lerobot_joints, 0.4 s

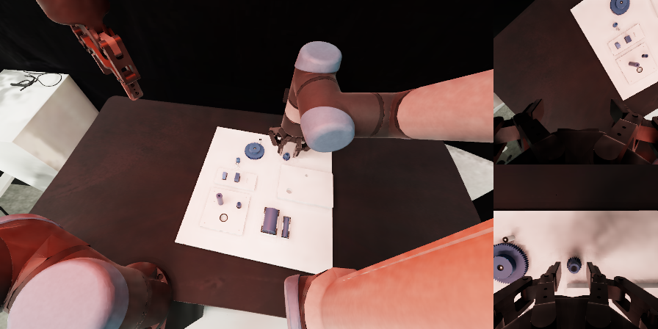R joints -177 -85 134 -140 -90 13, 386 -99 45, 0 0 -100, -17 -98 0, 33. L joints -205 -117 115 -89 -89 18, 332 248 309, 2 1 -100, -67 -74 -2, 85. Camera 26 23 548, 52 0 -85, 3 -100 2
{"right_j1.pos": -177.5, "right_j2.pos": -85.1, "right_j3.pos": 134.5, "right_j4.pos": -139.6, "right_j5.pos": -89.9, "right_j6.pos": 12.5, "right_grip.pos": 39, "left_j1.pos": -205.0, "left_j2.pos": -117.1, "left_j3.pos": 115.1, "left_j4.pos": -88.9, "left_j5.pos": -88.9, "left_j6.pos": 17.6, "left_grip.pos": 100}

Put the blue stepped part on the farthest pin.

{"right_j1.pos": -177.5, "right_j2.pos": -84.4, "right_j3.pos": 134.9, "right_j4.pos": -140.4, "right_j5.pos": -89.9, "right_j6.pos": 12.5, "right_grip.pos": 39, "left_j1.pos": -205.0, "left_j2.pos": -117.1, "left_j3.pos": 115.1, "left_j4.pos": -88.9, "left_j5.pos": -88.9, "left_j6.pos": 17.6, "left_grip.pos": 100}
